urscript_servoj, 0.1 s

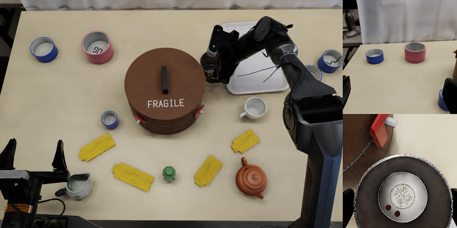R joints 8 134 -107 33 59 -82, 487 -116 65, 12 48 -87, 97 -23 0, 99. L joints 1 0 1 1 14 4, 185 304 195, 98 6 -17, 4 -99 -10, 100. Camera 8 -16 849, 37 3 -93, 3 -100 -1
servoj([0.1400, 2.3349, -1.8723, 0.5711, 1.0304, -1.4363]) # right
rq_move(2) # right
servoj([0.0175, 0.0056, 0.0226, 0.0225, 0.2456, 0.0709]) # left
rq_move(0) # left

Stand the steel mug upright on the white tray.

servoj([0.1401, 2.3349, -1.8723, 0.5711, 1.0296, -1.4352]) # right
rq_move(8) # right
